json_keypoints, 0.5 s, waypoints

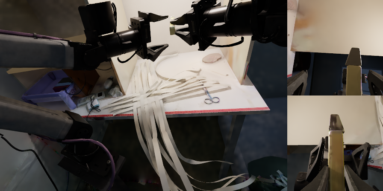R 305 135 294, 34 93 -12, 2 -14 -99, 19. L 331 182 271, 80 -59 -13, 10 -8 99, 76. Camera -88 1 422, 61 47 -63, 44 -87 -23
{"right": {"points": [264.3, 22.8, 308.4, 304.4, 137.4, 313.5, 305.3, 132.1, 274.6]}, "left": {"points": [235.1, 252.4, 287.0, 335.8, 177.9, 318.9, 325.9, 185.6, 223.8]}}

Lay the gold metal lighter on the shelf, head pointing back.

{"right": {"points": [264.8, 22.6, 308.6, 304.7, 136.1, 303.9, 305.1, 133.4, 284.1]}, "left": {"points": [246.4, 241.6, 291.4, 337.0, 161.7, 336.9, 335.5, 162.4, 241.8]}}
